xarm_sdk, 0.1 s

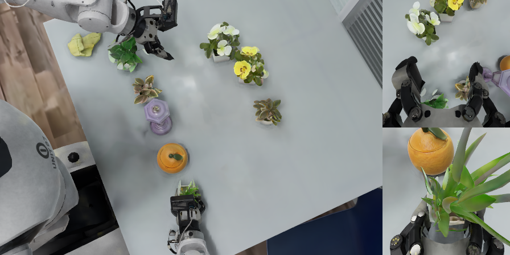R 367 -153 33, 28 87 -40, 95 -31 0, 51. L 494 239 240, 65 -31 -70, -42 -91 0, 86. Camera 348 -233 1191, 10 22 -97, 91 -41 0
right.set_servo_cartesian([367.1, -153.4, 32.5, -179.6, -66.3, 71.6])
right.set_gripper_position(359)
left.set_servo_cartesian([493.8, 238.6, 239.7, 179.6, -45.9, -24.8])
left.set_gripper_position(609)

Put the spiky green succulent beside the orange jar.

right.set_servo_cartesian([366.7, -151.6, 30.5, -179.6, -66.1, 71.8])
right.set_gripper_position(74)
left.set_gripper_position(605)
